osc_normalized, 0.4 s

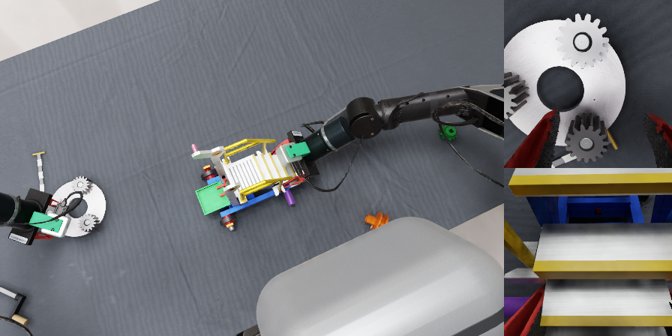R 373 -81 52, 3 79 -61, 100 -5 -1, 72. L 487 431 68, -12 -13 -98, -73 68 0, 59. Camera 217 68 923, 21 -10 -97, -44 -90 0

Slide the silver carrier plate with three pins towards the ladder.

[0.001, -0.001, -0.003, 0.000, 0.000, 0.000, 0.31, 0.000, 0.000, 0.000, 0.000, 0.000, 0.000, -0.31]
